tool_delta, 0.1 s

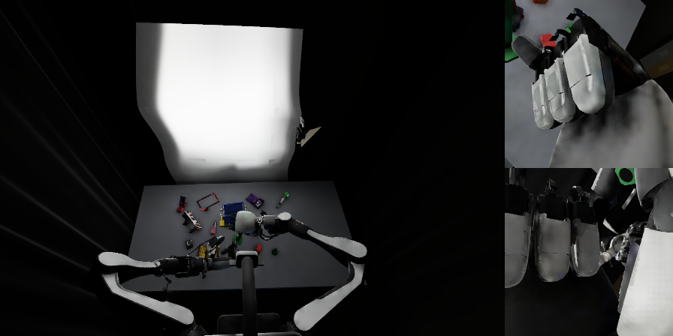R -22 1022 426, -28 94 -18, 95 25 -15, 15, tips 32 94 73, 33 53 78, 25 75 10, 40 75 -2, 55 74 -17. L -82 1028 381, 8 66 75, 92 24 -30, 39, tips 34 -106 71, 35 -41 73, 16 -73 11, 30 -72 -4, 44 -72 -18. Camera 1192, 2 79 62, 100 -3 0

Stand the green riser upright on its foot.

R502501519490506493485i500500500 L483480501493491493506
